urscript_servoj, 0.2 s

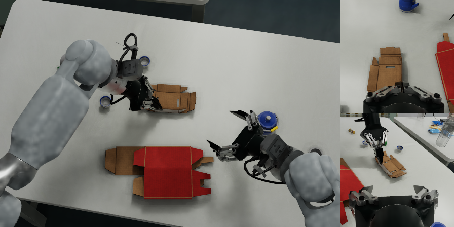R joints -46 44 10 106 18 -37 -38, 537 -139 98, 54 59 -59, 80 -57 16, 90. L joints 6 -72 17 -59 15 24 81, 604 12 24, 0 -51 -86, -100 1 -1, 2. Camera 104 -50 1204, 38 3 -92, 7 -100 0
servoj([-0.8049, 0.7601, 0.1662, 1.8553, 0.3083, -0.6435, -0.6694]) # right
rq_move(0) # right
servoj([0.1076, -1.2482, 0.2928, -1.0317, 0.2547, 0.4102, 1.4061]) # left
rq_move(248) # left

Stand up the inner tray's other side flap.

servoj([-0.5347, 0.7805, -0.0174, 1.6508, 0.2593, -0.5882, -0.8740]) # right
servoj([0.1020, -1.2442, 0.3072, -1.0275, 0.2482, 0.4186, 1.4023]) # left
rq_move(255) # left
